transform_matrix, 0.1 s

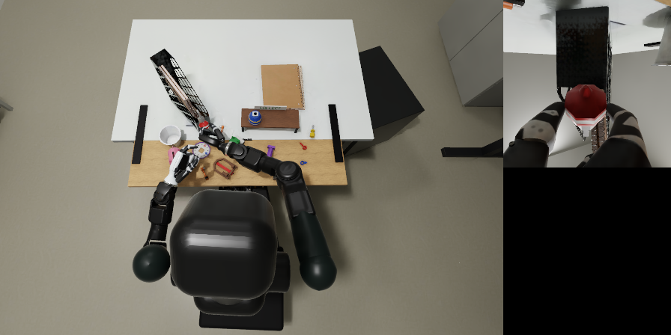R 554 181 118, 84 51 -19, -52 86 -1, 42, tips 9 41 211, 15 95 203, -3 55 138, -25 64 135, -47 75 135. L 385 175 222, 23 -71 66, 97 18 -15, 48, tips 6 41 186, 16 140 186, 25 88 133, 47 96 126, 69 107 120. Camera 31 -35 1120, 32 0 -95, 4 -100 1
right matrix: -0.156 -0.516 0.842 0.554 -0.105 0.856 0.506 0.181 -0.982 -0.009 -0.187 0.118; gripper: 0.042; thumb: 0.009 0.041 0.211; index: 0.015 0.095 0.203; middle: -0.003 0.055 0.138; ring: -0.025 0.064 0.135; little: -0.047 0.075 0.135
left matrix: 0.011 0.972 0.234 0.385 -0.679 0.179 -0.712 0.175 -0.734 -0.151 0.662 0.222; gripper: 0.048; thumb: 0.006 0.041 0.186; index: 0.016 0.140 0.186; middle: 0.025 0.088 0.133; ring: 0.047 0.096 0.126; little: 0.069 0.107 0.120

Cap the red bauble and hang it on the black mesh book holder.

right matrix: -0.156 -0.519 0.841 0.554 -0.111 0.855 0.507 0.179 -0.981 -0.014 -0.192 0.110; gripper: 0.000; thumb: 0.009 0.040 0.211; index: 0.014 0.095 0.203
left matrix: 0.010 0.972 0.233 0.385 -0.679 0.178 -0.713 0.175 -0.734 -0.151 0.662 0.222; gripper: 0.054; index: 0.016 0.139 0.186
